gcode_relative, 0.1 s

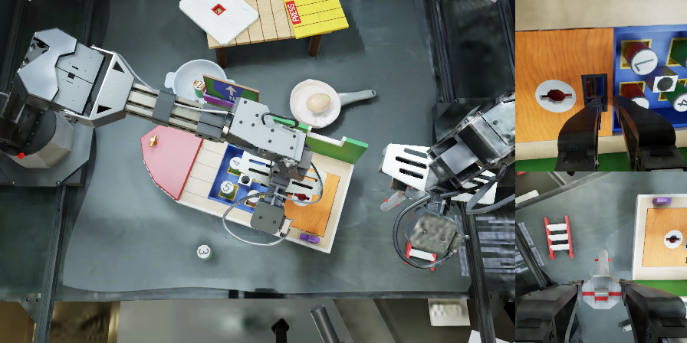R -154 -231 218, -1 0 -100, 33 94 -1, 38. L -103 -28 69, 1 5 -100, 29 96 5, 7. Camera -313 20 825, 30 -1 -95, 0 -100 1

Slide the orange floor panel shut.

T1 G91 G1 X0.0 Y0.0 Z0.0 A0.0 B0.0 C0.0 S26.7
T2 G91 G1 X0.4 Y-1.1 Z0.0 A0.0 B0.0 C0.0 S0.0
